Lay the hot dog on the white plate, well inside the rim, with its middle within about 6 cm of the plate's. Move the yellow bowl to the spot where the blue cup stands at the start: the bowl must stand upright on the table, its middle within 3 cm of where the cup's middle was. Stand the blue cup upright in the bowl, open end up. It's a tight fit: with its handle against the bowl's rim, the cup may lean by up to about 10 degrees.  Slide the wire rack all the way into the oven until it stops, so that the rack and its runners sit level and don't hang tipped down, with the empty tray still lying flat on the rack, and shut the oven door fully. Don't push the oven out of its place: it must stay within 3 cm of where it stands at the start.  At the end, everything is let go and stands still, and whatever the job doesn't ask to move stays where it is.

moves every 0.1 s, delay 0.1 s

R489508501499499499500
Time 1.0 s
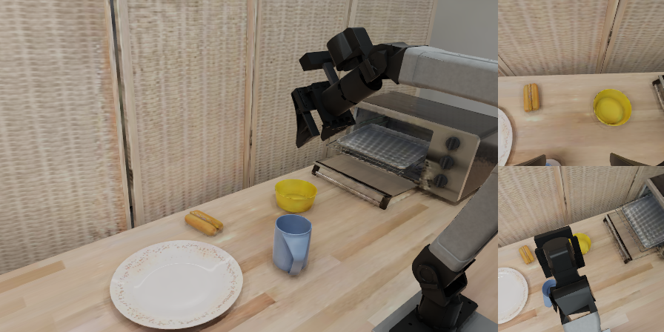C525 R537579446453565560579500562074

R479517501497497497500
R468526502495496496500
R465533505494497495500
R466532506495498495500
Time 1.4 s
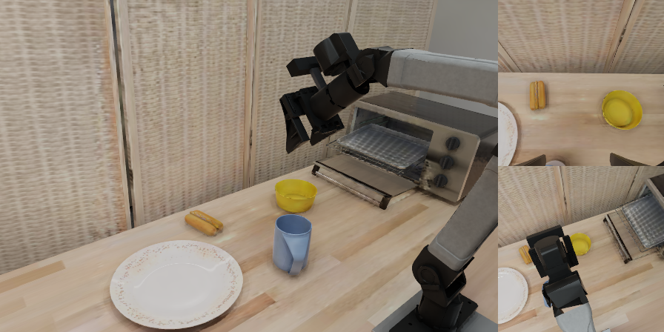C525 R530584445452568555575500566074

R466529507496499495500
R464526507496499496500
R463527508496499496500
R476520506498500497500
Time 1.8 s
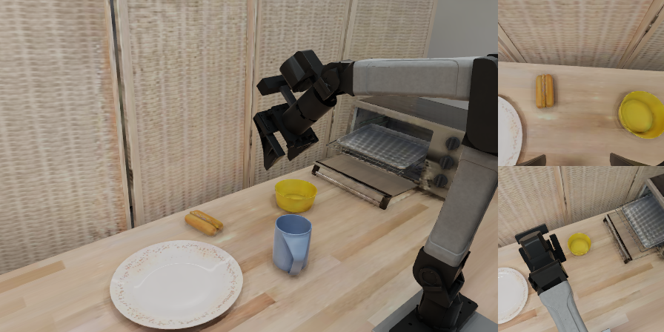C525 R519594446454574549572499570074

R477522505497500497500
R475523505497500496500
R466528506496498496500
R475525503496499496500
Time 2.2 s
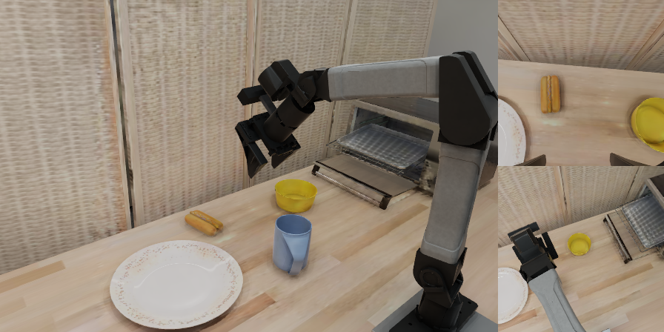C525 R510600447455577545570499572074

R477526502496499496500
R475526502496499496500
R467529504495498495500
R476527501495498495500
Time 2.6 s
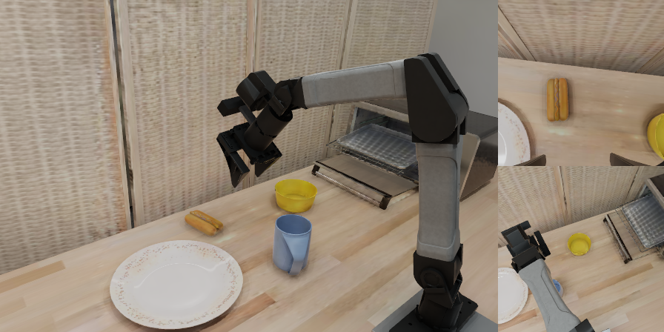C525 R501606448456580541567499574074

R478529500495498494500
R481528498494499494500
R477528499494498494500
R481529496494498494500
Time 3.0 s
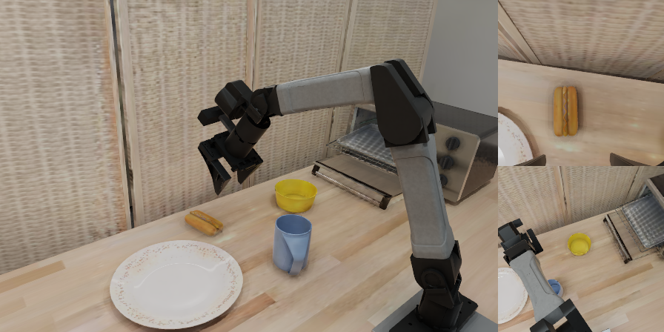C525 R491612450456581538565499576074

R492526493494499493500
R496523493494499494500
R496520494494499494500
R495520495495499495500
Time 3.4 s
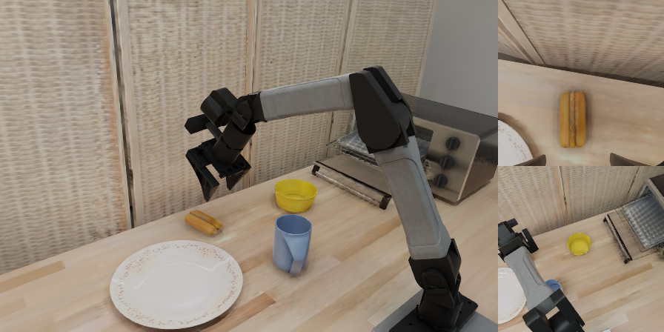C525 R486617451458583536564499577074

R496521493495499494500
R498522492494499494500
R498521492494499494500
R498520493495499495500
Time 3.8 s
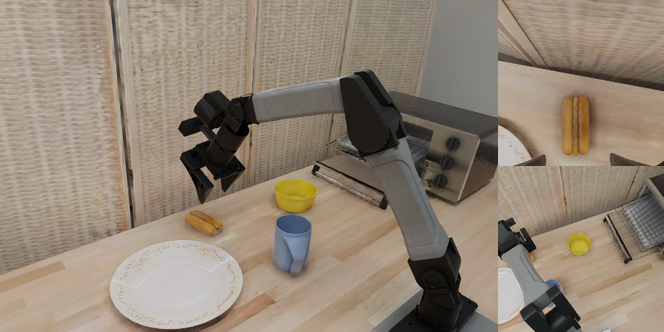C525 R483619451458584535563499578074

R499520493495499495500
R500519492495500495500
R502517492495500495500
R504516492495500495500
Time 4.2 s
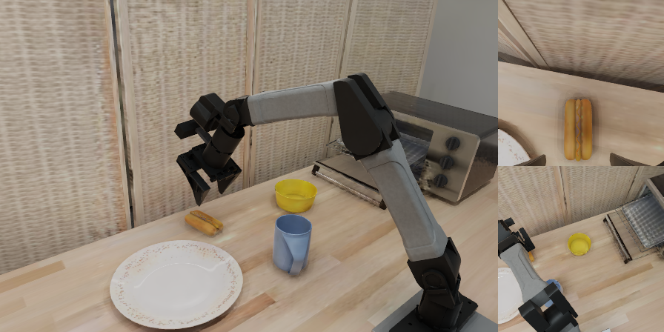C525 R481620451459585534562499578074

R505515493495500495500
R504514493496500496500
R504515493496500496500
R504514493496500496500
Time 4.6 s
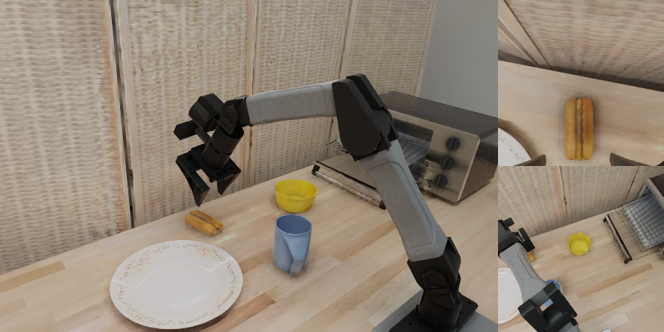C525 R481621451460585533562499578074

R504511495497500497500
R503506497
hold
hold
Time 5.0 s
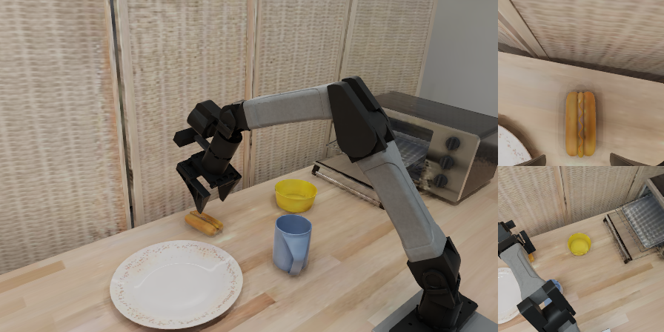C525 R482624449462588530562500578074

hold
R493511506
R487524511
R487522511
R485527513
R484524514502500503500
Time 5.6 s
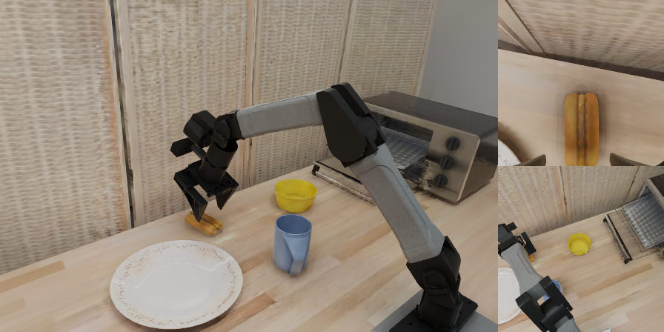C525 R481632450465589528562500578074

R482521516503500505500
R483521515503500505500
R486511512503500504500
R488502510504500504500
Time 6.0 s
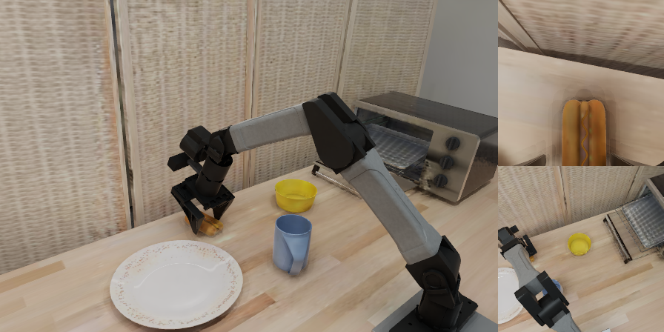C525 R479641451466590527562500578074

R490495509504500504500
R491494510504500504500
R493495509503500504500
R494495509503500503500
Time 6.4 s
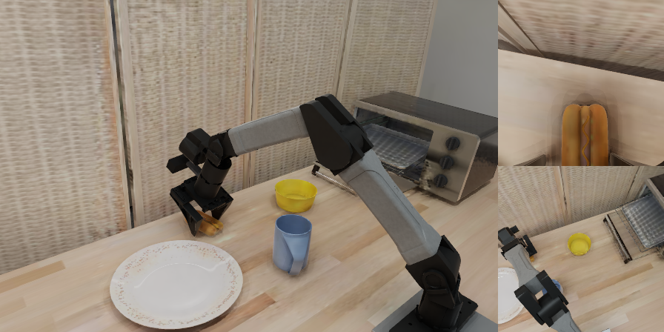C525 R478642452465589528562500578074

R494495507502500503464
R496496505502500502464
R497498503501500501478
R500501501500500500494
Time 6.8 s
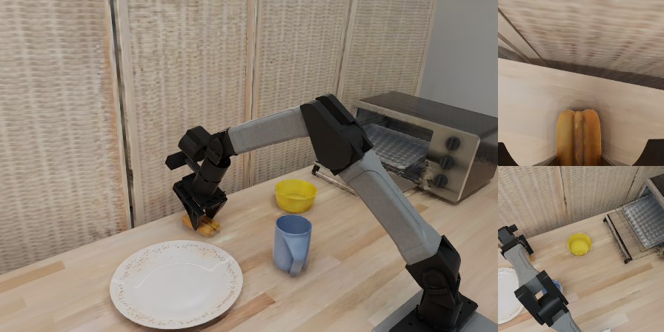C525 R476641453462588530562501578044

R501501500500499500495
R501501500500500499494
R502491500500500499504
R502481500
R501471492
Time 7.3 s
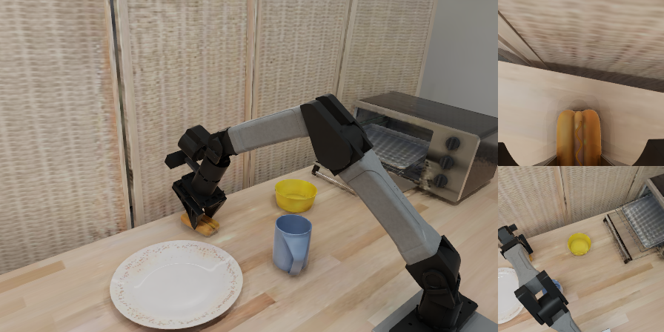C525 R475639454461587530562501578044

R502465484
R505472480
R505474480
R503474483
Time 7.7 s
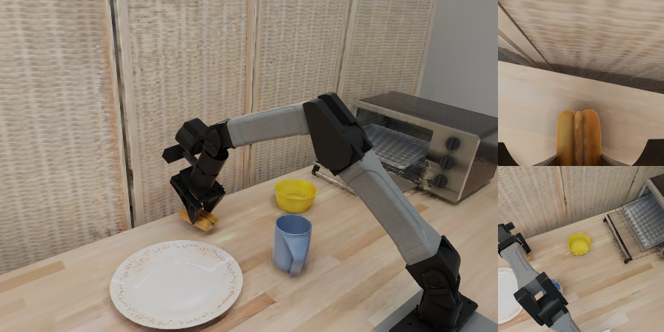C525 R475636452462588529561500579044

R503474487
R504476489
R505478491
R506481492
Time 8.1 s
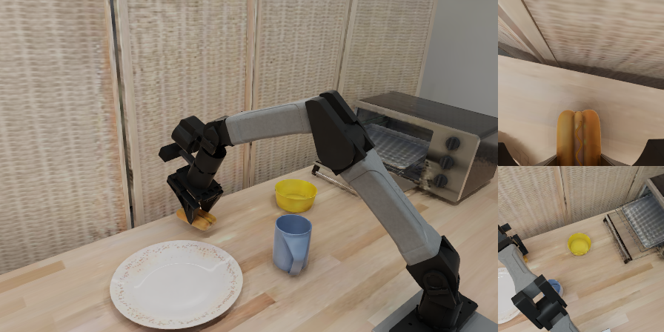C525 R474633448462588529561500579044

R506483493
R507485494
R507485494
R507485494
R507485494
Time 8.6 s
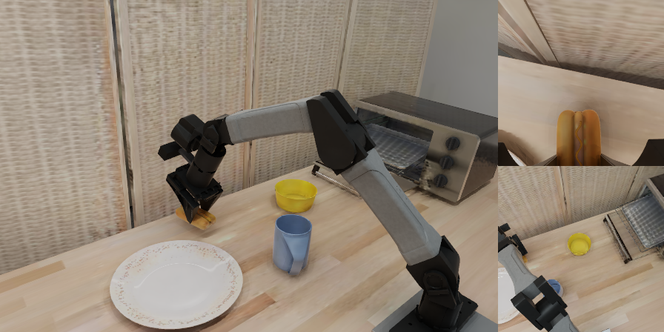C525 R474632448462588529561500579044

R505486495
R503491497
R502498499
R503504499
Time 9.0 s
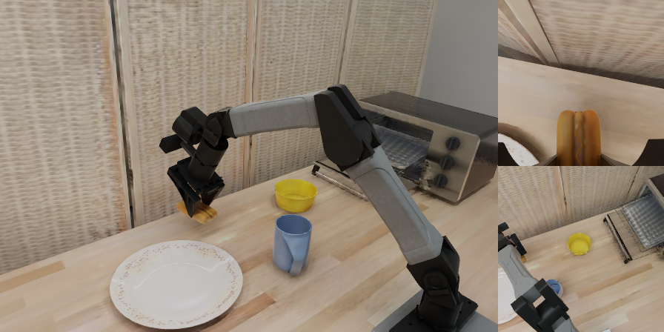C525 R475627447461587531562500578044

R502506500
R501505500
R500503501
R499503501
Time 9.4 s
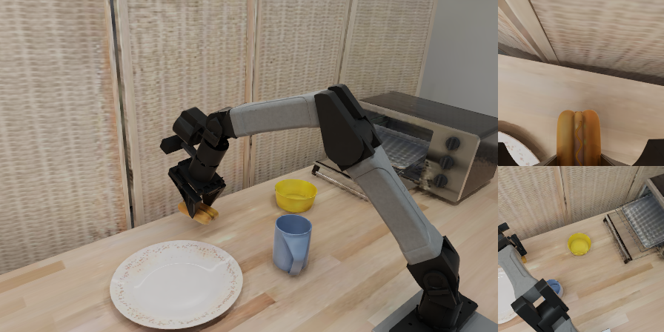C525 R476628446462588530562500578044

R499503501
R499503501
R499503501
R499503501
R499503501
R499502501
R499502501
R499502501
R499502500
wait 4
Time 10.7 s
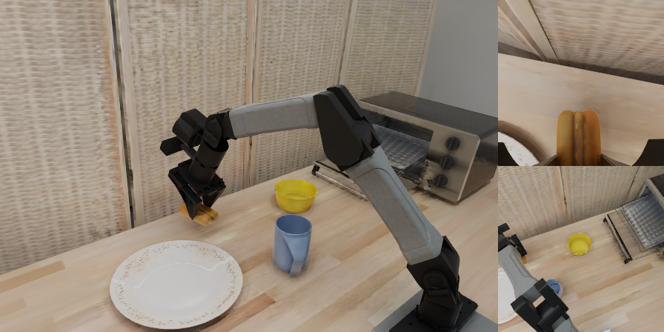C525 R476628446463588530562500578044

R498497488500497501500
R496494475500495501500
R495494461500493501500
R495488451501491501500
R492479452502492504500
R490475457503493506500
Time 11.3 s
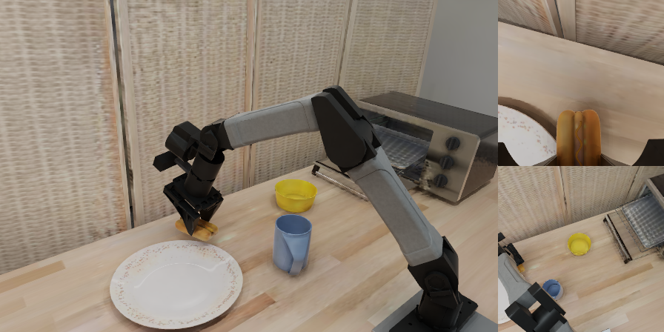C525 R476632434465590525556499583044

R491477461503494507500
R494482461502494505500
R495489459502494504500
R495493457501494504500
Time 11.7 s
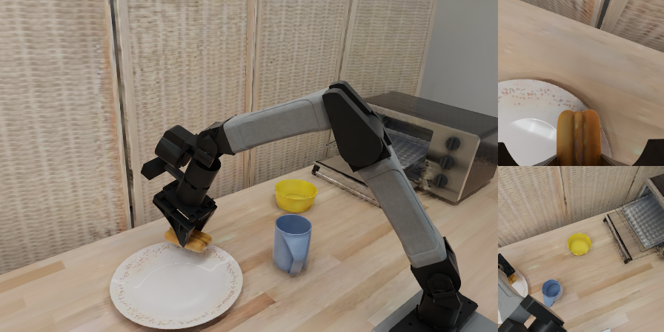C525 R473630420461589522548499588044

R495495458501494504500
R496492473501497505500
R495495481502498506500
R496498486502499506500
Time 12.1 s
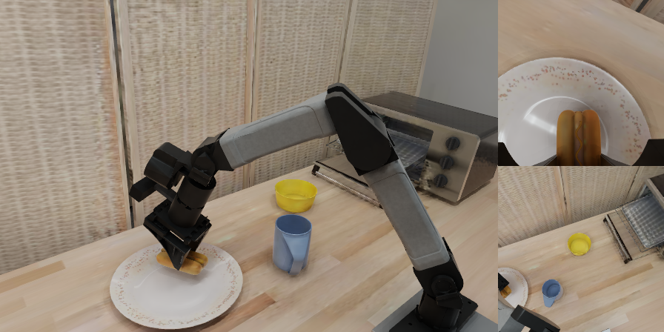C525 R472633406460590518540499592044

R497501488502500505500
R496500488502500505500
R494498488501499505500
R495499492501499505500
